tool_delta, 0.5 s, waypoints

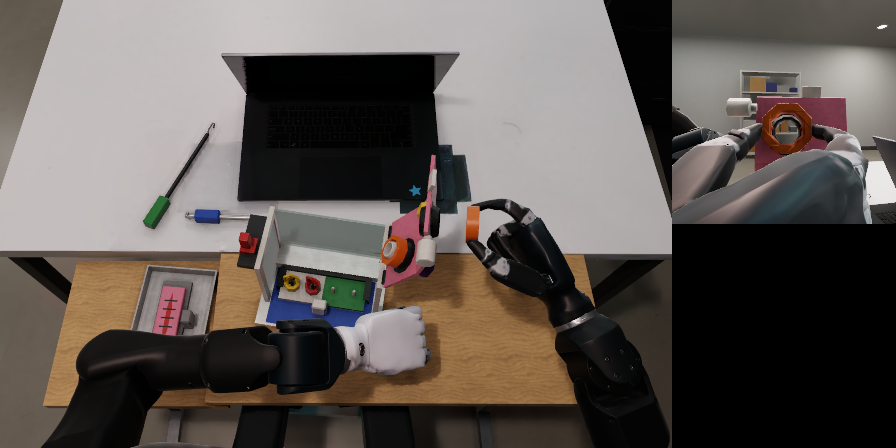R 164 581 302, -93 -34 15, 16 -1 99, 40, tips 11 88 164, 11 149 178, -5 101 117, -19 108 113, -38 117 110. L 86 798 215, 2 97 24, 100 -1 -3, 33, tips 10 100 159, 11 158 162, 26 112 111, 34 109 111, 57 108 108. Camera 880, 0 88 47, 100 0 0

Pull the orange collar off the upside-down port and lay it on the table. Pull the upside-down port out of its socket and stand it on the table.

R500500500500500500460t500500500r500500500 L497499516500500500467t500500500i500500500
